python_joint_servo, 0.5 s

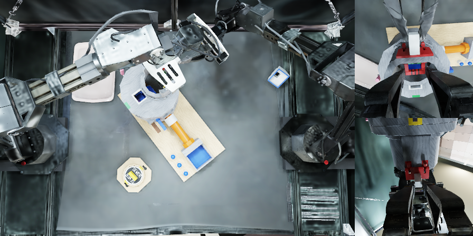R joints -52 30 1 93 91 60, 229 -14 243, -61 79 4, -79 -61 2, 11. L joints 24 22 -29 0 94 -14, 187 41 228, 2 -4 -100, -80 -60 0, 32. Camera 7 6 846, 10 -2 -99, 0 -100 2
right.servo_j([-0.916, 0.525, 0.020, 1.620, 1.589, 1.040])
right.gripper.move(0.011)
left.servo_j([0.413, 0.384, -0.509, 0.002, 1.632, -0.250])
left.gripper.move(0.032)

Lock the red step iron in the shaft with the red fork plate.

right.servo_j([-0.914, 0.536, 0.026, 1.620, 1.590, 1.024])
right.gripper.move(0.000)
left.gripper.move(0.000)
